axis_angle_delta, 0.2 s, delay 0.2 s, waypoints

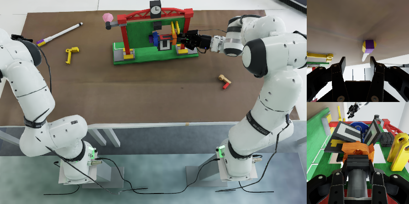R 555 -132 166, 23 97 0, 1 0 100, 37. L 620 726 60, 46 -67 -58, 83 55 3, 55. Camera -249 16 1089, 42 0 -91, -2 -100 -1

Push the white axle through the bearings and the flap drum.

right position: -0.1 0.0 0.0; gripper: 0.0
left position: 2.5 1.8 -2.4; rotation: -0.97 -0.22 0.11 5.4; gripper: 5.6
